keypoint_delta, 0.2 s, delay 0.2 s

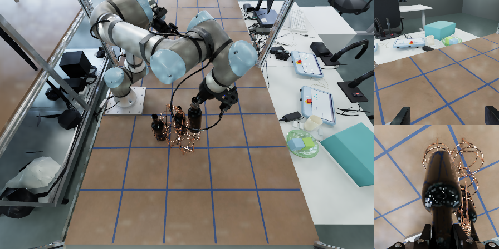R 28 540 408, -36 91 21, -49 0 -87, 30. L -70 607 961, 78 43 -45, -50 0 -87, 88. Camera 896, -1 87 49, 100 1 0

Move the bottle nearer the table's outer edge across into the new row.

R498510508487501473517501526 L500500500500500500500500500
